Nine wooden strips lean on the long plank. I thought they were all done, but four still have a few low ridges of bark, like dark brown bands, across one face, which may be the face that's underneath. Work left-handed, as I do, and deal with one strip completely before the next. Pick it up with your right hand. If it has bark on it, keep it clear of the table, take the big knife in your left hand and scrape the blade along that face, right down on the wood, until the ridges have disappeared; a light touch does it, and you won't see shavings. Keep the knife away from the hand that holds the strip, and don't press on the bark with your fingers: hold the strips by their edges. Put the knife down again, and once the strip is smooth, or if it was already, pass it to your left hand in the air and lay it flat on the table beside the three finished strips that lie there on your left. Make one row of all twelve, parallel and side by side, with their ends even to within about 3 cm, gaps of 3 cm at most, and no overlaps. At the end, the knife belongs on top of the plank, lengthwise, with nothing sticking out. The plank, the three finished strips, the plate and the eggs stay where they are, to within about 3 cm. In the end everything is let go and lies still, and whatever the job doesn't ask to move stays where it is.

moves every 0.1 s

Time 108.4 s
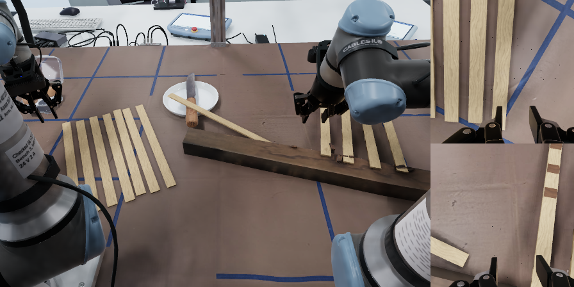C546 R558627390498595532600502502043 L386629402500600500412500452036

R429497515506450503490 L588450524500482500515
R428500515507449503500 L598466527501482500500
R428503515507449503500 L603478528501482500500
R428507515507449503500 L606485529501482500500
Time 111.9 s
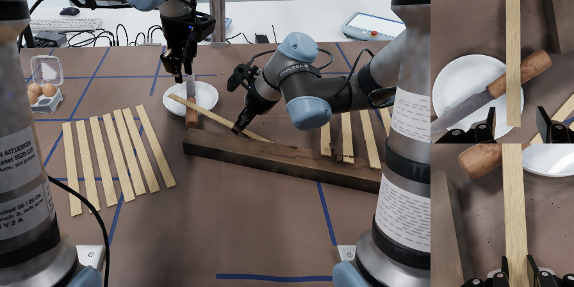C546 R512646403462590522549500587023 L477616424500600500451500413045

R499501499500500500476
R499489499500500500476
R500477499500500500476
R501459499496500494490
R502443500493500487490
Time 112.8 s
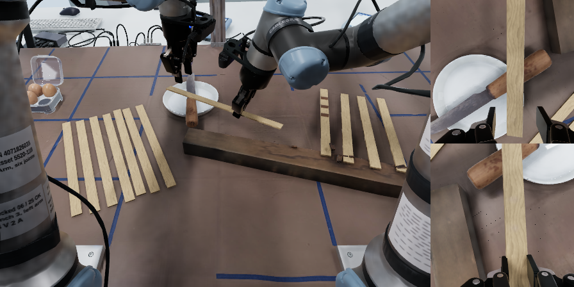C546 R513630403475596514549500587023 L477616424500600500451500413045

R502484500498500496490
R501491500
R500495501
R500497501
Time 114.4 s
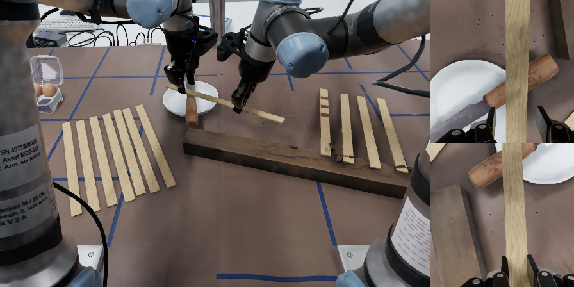C546 R514627403477597513549500587023 L478625423501600500451500413045

L501514498499500499460
L501508499500500500460
L500505499500500500460
L500503500
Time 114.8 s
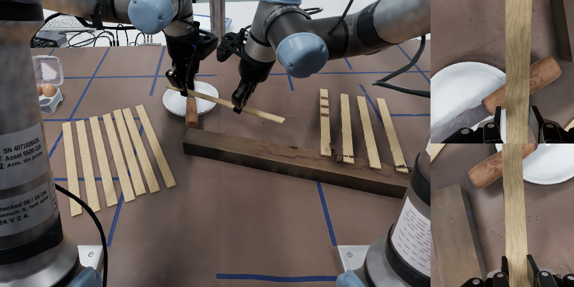C546 R514627403477597513549500587023 L479627423501600499451500413028

L500502500500500500467
L500502500500500500476
L500501500500500500476
L500500500500500500476
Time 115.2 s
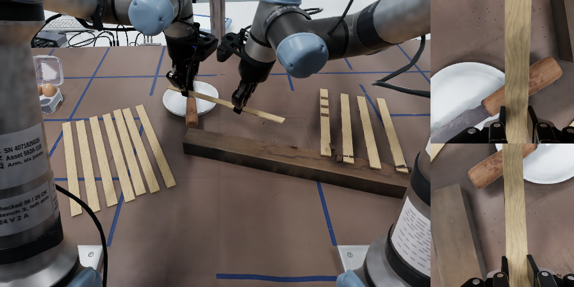C546 R514627403477597513549500587023 L479628423501600499451500413023

hold
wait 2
R500499500500500500522
R500499500500500500522
R504486498500502500522
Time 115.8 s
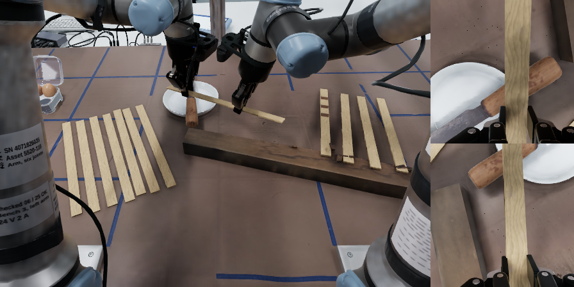C546 R514627403477597512549500587024 L479628423501600499451500413023

R508473497501504500522
R524463492501517500521 L484499496500501500490
R538457488501528500500 L469499492500502500490
R555466483501539500500 L444500485500507500490
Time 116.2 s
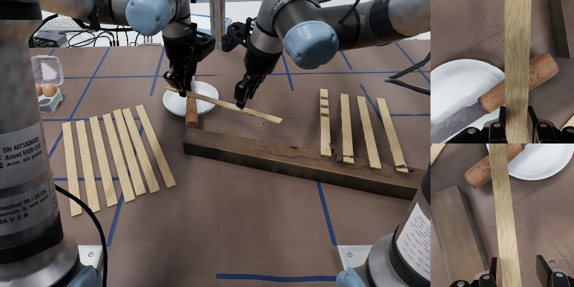C546 R518620401479597516559500581045 L475628422501600499450500413023

R567477479501545501500 L425500480500511500490
R575491477502549501500 L411501476500515500490
R579502476502550501500 L403501474500518500490
R580510476502551501500 L398501472501519500490
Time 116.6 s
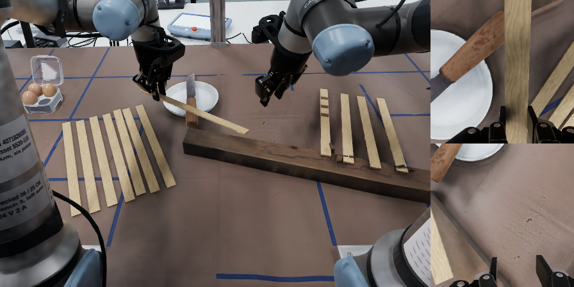C546 R535616395486596523585499552045 L455628418501600499441500420023

R581514476502552501500 L396501471501519500490
R581519477502552501500 L395501471501520500490
R581522477502552501500 L395501470500520500490
R576530481502551501500 L396501470500520500490
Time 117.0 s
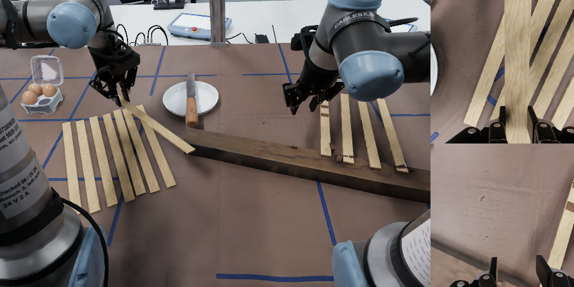C546 R554620389497596528599500512045 L430628413501600499428500430023

R571537485502550501500 L396501470500520501490
R554541493501538501500 L396501470501520501490
R539543499501526500500 L395501470501519501490
R523533501500515500500 L397510471501519500490
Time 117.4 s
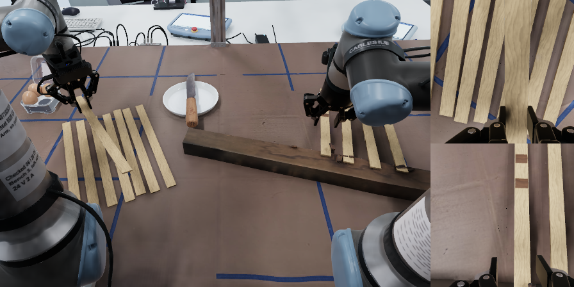C546 R568629387506595529598500478045 L404628407500600500418500443023

R513523502500508500500 L399519472500519500490
R506513501500504500500 L416541476500518500490
R503507500 L433560480500516500490
R502504500 L456565486500512500490
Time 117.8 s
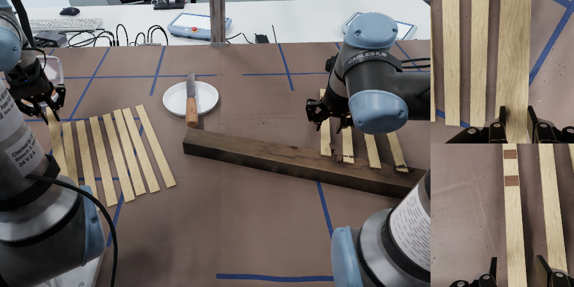C546 R571633387508595529596500474045 L383636402500600500410500456023

R501502500 L474563491500507500490
L487545494500504500514
L494529496500502500507
L498517498500501500507
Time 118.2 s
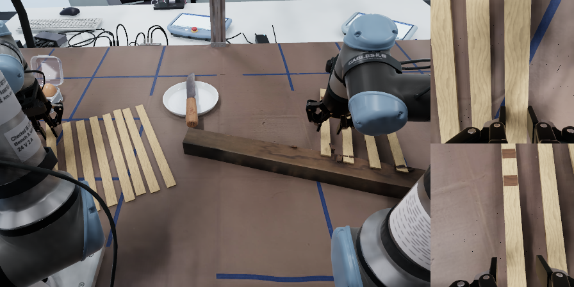C546 R571634387508595529596500473045 L378648401500600500408500460024

L499509498500501500507
L500505499500500500505
L500503499
hold
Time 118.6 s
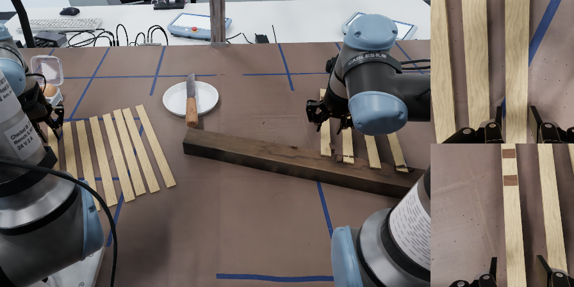C546 R571634387508595529596500473045 L378649400500600500408500460030

hold
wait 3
R501511503 L500488500
R502522507 L501477500
R502529509 L506464502500492500500
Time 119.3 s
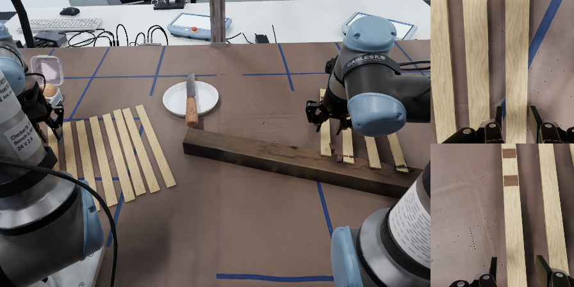C546 R571636388508595529596500473045 L378648400500600500408500460030

R503532509 L511453505500485500500
R502525507 L522452509500475501515
R502517504 L531453512500467501515
R501510502500499500460 L539459514500462501515
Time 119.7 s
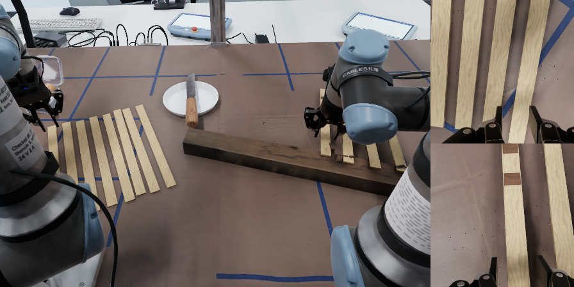C546 R572642390508595529596500473045 L383637401500600499417499444036

R501504500500499500460 L545464516500459501515
R500502500500499500460 L550471518500458501500
L553475519500458501500
R500501500500500500464 L555480519500458501500
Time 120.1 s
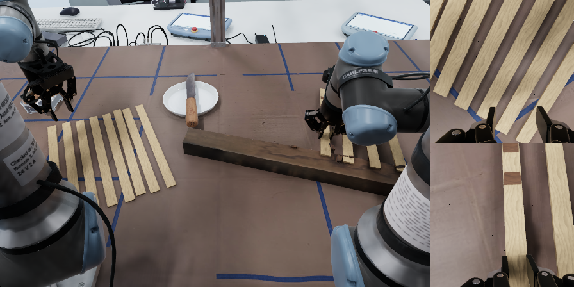C546 R572642390508595529597500474023 L394630405499600499441499419045

R500501500500500500476 L556483519500457501500
R500485500500500500476 L556485520501457501500
R500469501500499500476 L557488520500457501500
R498459507500485501490 L557489520500457501500
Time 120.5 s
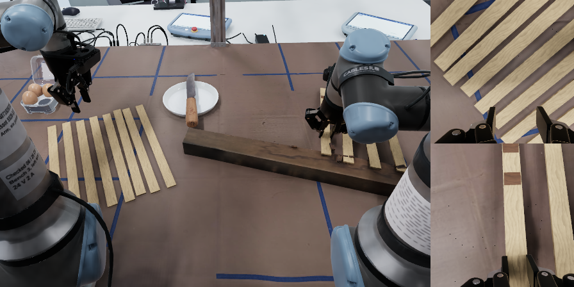C546 R572640390508595529597500475023 L408627409499600499474499404045

R496453513501472502490 L558490520500457501500
R494456522502459503490 L558490520500457501500
R492461528502451503490 L558490520500457501500
R491467535503447503490 L558490520500457501500
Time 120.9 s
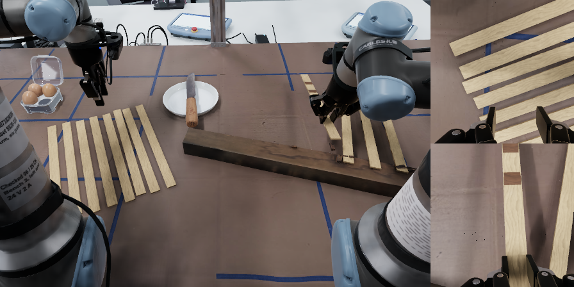C546 R570630394497595530600502504023 L421625413498600498510498400045

R490473540503445503490 L558490520500457501500
R489479544503445503490 L558491519500457501500
R489485546503444504490 L558491519500457501500
R489490547503444504490 L558491519500457501500
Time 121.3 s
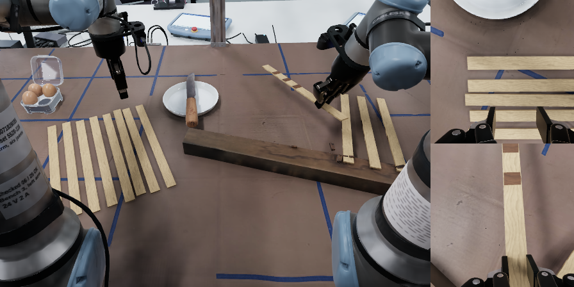C546 R568625404481594527588504548023 L435622417498600498544499410045

R489493548503444504490 L558491520500457500500
R489495548503444504490 L558491520500457500500
R489496548503444504490 L559491520500457500500
R489497548502444504490 L559492520500457501500
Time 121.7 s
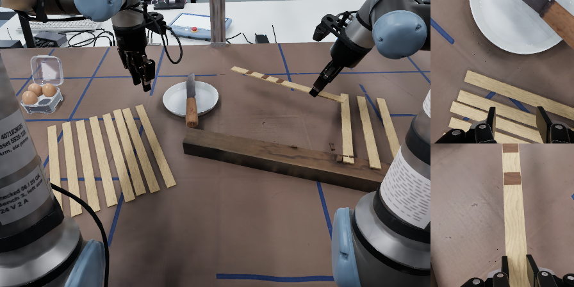C546 R566623415468593516556505583023 L449620422499600497573499432045

R488497548502444504490 L559493520500457501500
R488498548502444503490 L559495519500457501500
R487498547502443503490 L559498519500457501500
R488498547502443504490 L558503519500457501500
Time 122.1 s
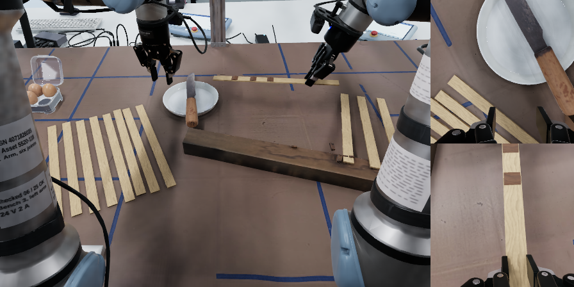C546 R564623427461592501512504599023 L463619426499600497593500462045

R488498547502443504490 L558508519500457500500
R489498546502444504490 L551518517500460500500
R489498546502444504490 L544528514500462500500
R490499540502452503490 L531532510500472500500
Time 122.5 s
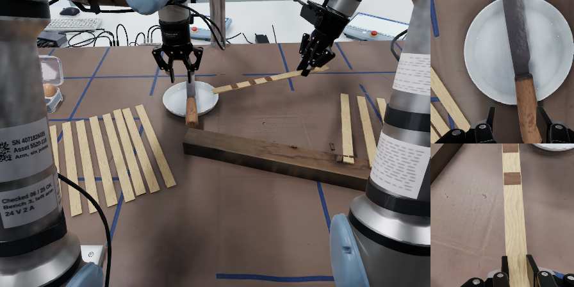C546 R562622439462591484466502594023 L475623430500600496600500496045

R491499534502459503490 L520534507500482500500
R494499523501471502490 L511526504500490500500
R496499514501482501490 L506517502500495500500
R497499508500490501490 L503511500
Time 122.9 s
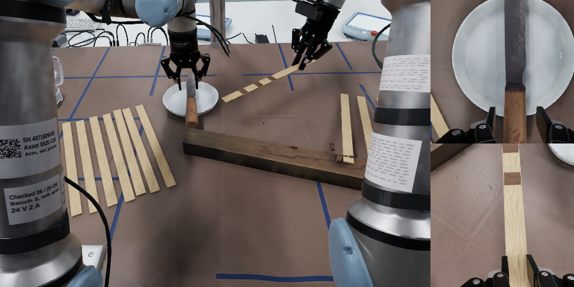C546 R560622445466591475442500581023 L479630431500600496600500508045

R498499504500495500490 L502506500
R499500502 L502503500
L501501500
hold
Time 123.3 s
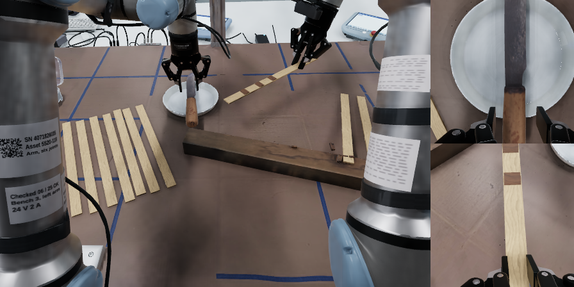C546 R560622446466591474439500579023 L479631431500600496600500508045

hold
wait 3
L500515501
L500530501
L500540502
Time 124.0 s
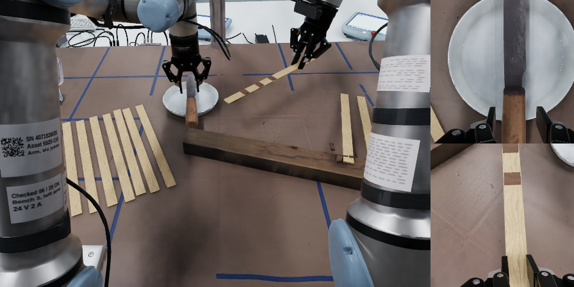C546 R560622446467591474439500579023 L479633431500600496600500508045

L500545502
L500535501
L500524501
L500513500500500500460
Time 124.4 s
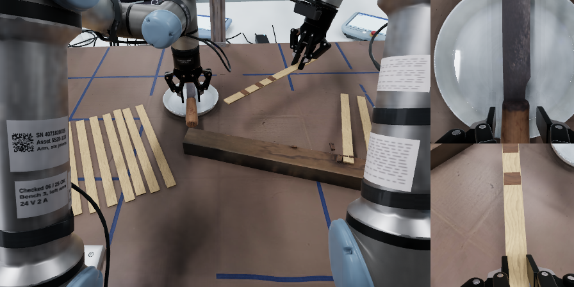C546 R560623446467591474439500579023 L479642431500600496600500508045

L500506500500500500460
L499502500500500500460
hold
L499500500500500500467
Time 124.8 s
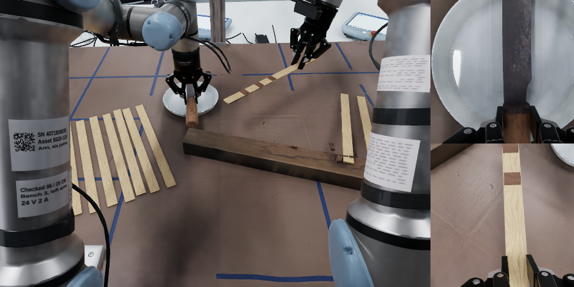C546 R560622446467591474439500579023 L479643431500600497600500508029

L499500500500500500470
L500484500500501500470
L500469500501502500470
L503458502506514502490
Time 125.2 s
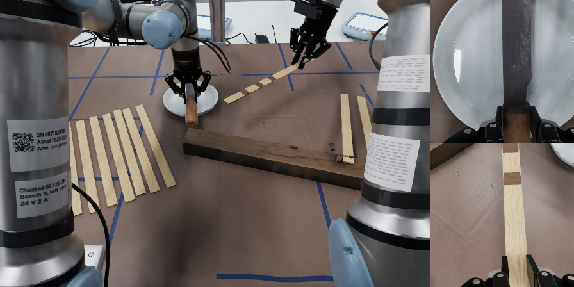C546 R560622446467591474439500579023 L479641431500600496600500507029

L507449505513526504490
L512449507518537506490
L517451509521544507490
L523455511522548508490
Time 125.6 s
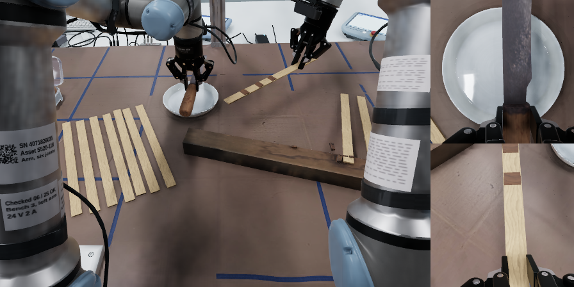C546 R560622446467591474439500579023 L482630433498600509598504481029

L528458513523550508490
L532462515524550508490
L536465516524551508490
L539469517524551508490
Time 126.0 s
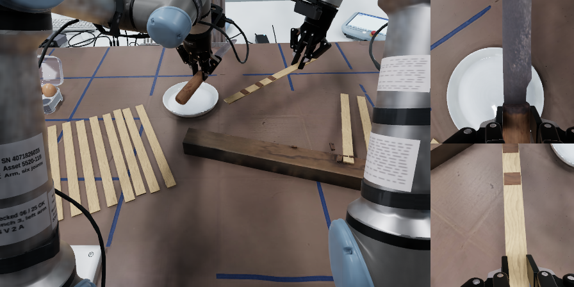C546 R560622446467591474439500579023 L489621436500596529582516444029

L541472517524551508490
L543475518524551508490
L544477518525551508490
L545479518525551508490
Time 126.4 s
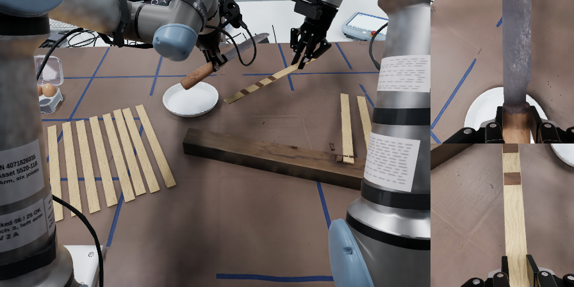C546 R560622446467591474439500579023 L499615440511588545551534421029

L546482518525551508490
L546483518524551509490
L547484518524551509490
L547485518524551508490
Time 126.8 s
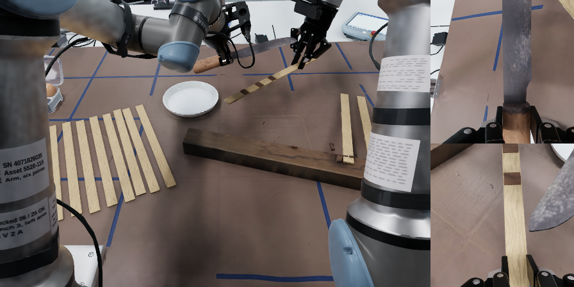C546 R560622446467591474439500579023 L511611444528580554512553416029

L547486518524551508490
L547487519525551508490
L547489518525551508490
L546494518525550507490
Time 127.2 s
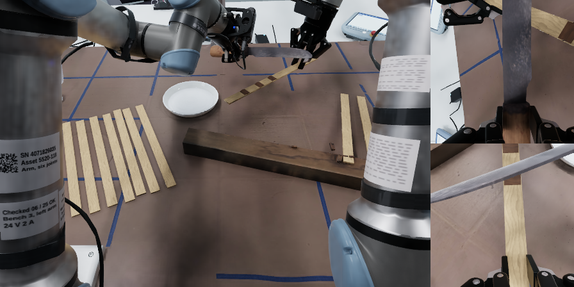C546 R560622446467591474439500579023 L522609448547571553475568431029

L545498517524550507490
L537510515519539505490
L529520512514528504490
L518519508509517502490
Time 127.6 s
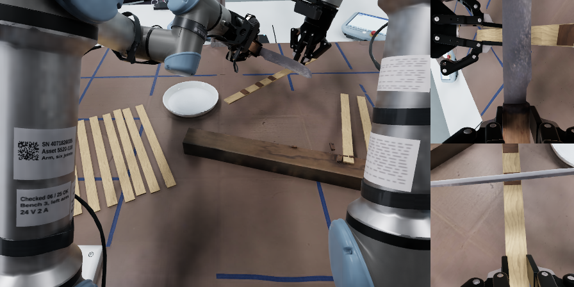C546 R560622446467591474439500579023 L532611451561565545452576456029

L511514505505509501490
L506508503503504501490
L503503502
L501501502
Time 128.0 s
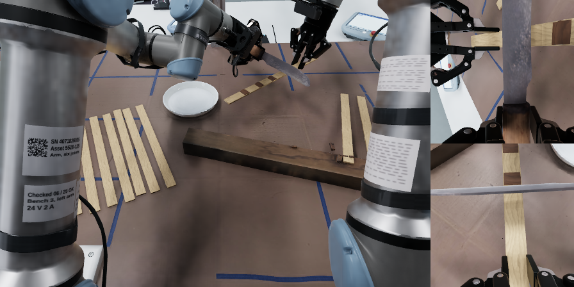C546 R560622446467591474439500579023 L533614451563564544449576461029

L501499501
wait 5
L502506498499501499490
L504512496
L505515497
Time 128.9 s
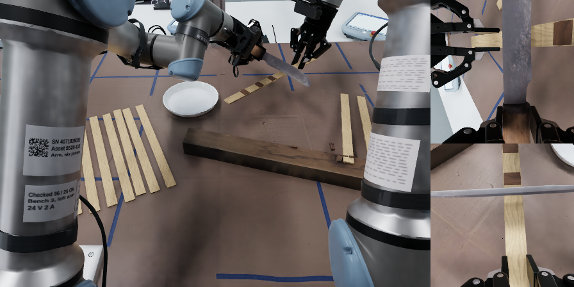C546 R560622446467591474439500579023 L534614451563564544449577461029

L505518498
L499515495
L494512492
L484510485
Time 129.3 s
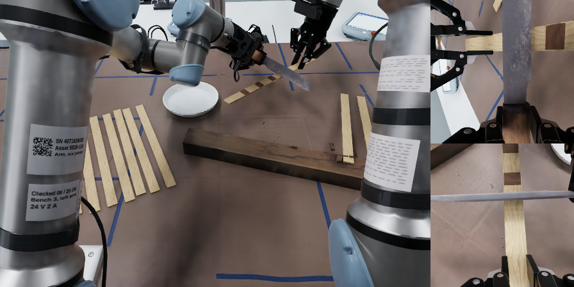C546 R560622446467591474439500579023 L534618450563564543449577461029

L477509480
L471506477
L467506474
L466506473
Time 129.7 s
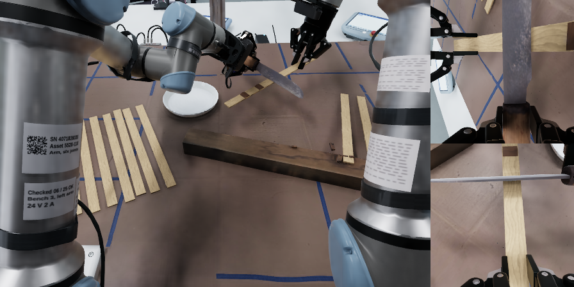C546 R560622446467591474439500579023 L528620446563564543449577461029

L465506472
L464506472
L464506472
L464506471
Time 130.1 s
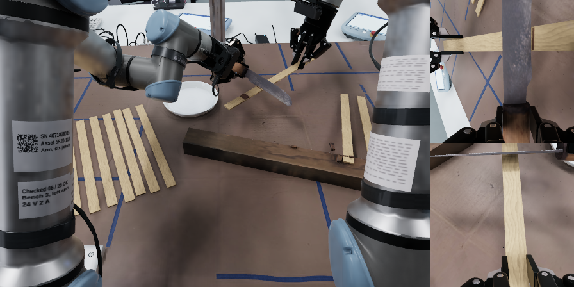C546 R560622446467591474439500579023 L520621439563564543449577461029

L465506471
L465505471
L465505471
L465505472
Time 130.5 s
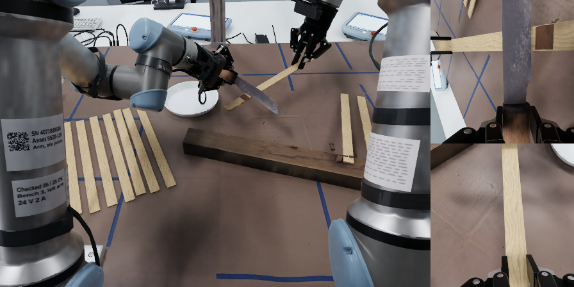C546 R560622446467591474439500579023 L511623433563564543449577461029

L464506472
L465500472
L466495472
L465483479498497499490
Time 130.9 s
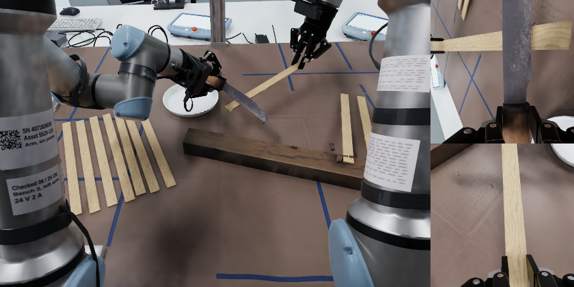C546 R560622446467591474439500579023 L502623427563564543449577461029

L463473487497493499490
L467477495491481497490
L470483501486470495490
L475493504481460494490
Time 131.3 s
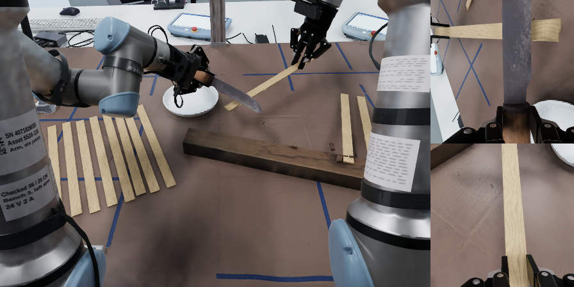C546 R560622446467591474439500579023 L494618425559566547456575450029

L478499506479454493490
L480504507477451492490
L481506507477450492490
L482507508477449492490
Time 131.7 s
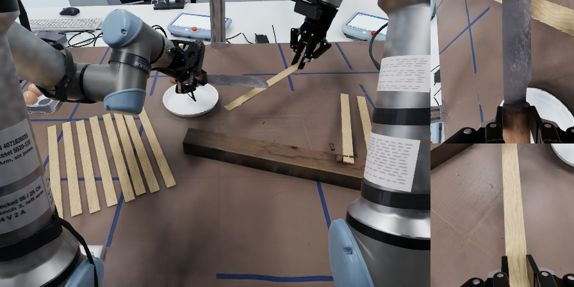C546 R560622446467591474439500579023 L489619427542573554485564425029

L482508508477449492490
L483509507477448492490
L484510506477448493490
L485512505477448493490
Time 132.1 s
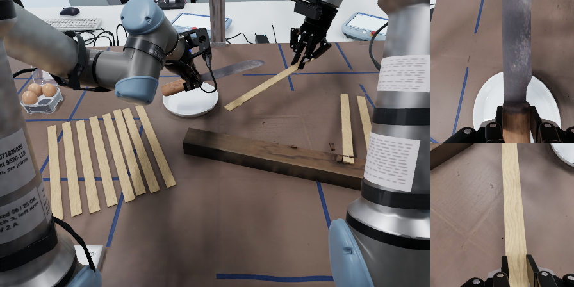C546 R560622446467591474439500579023 L486621429524582552523547415029

L486513505477448493490
L488516504477448493490
L489517503477448493490
L490517502477448493490
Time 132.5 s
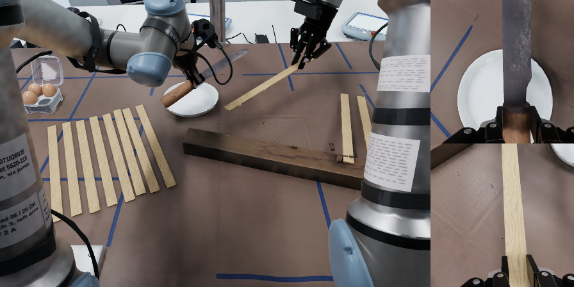C546 R560622446467591474439500579023 L483624430508591542561529426029

L491518502476449493490
L492518501476449493490
L493519500476449493490
L494519500476448493490
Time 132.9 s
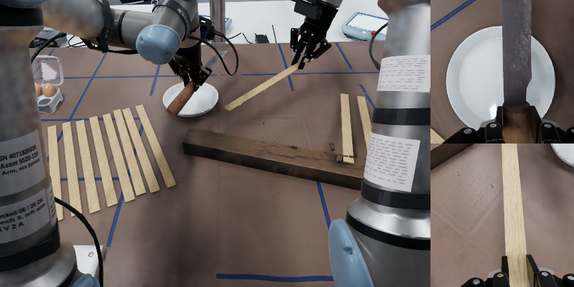C546 R560622446467591474439500579023 L481629431499597524588512454029

L494520499476448493490
L495522499477450493490
L496525499478453493490
L497532499484465495490
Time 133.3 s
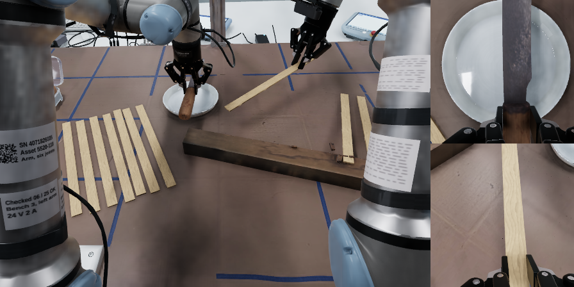C546 R560622446467591474439500579023 L480634431498600504600502492029

L498538499489477497490
L499531499494487498516
L499522499497493499516
L499513500498497500516
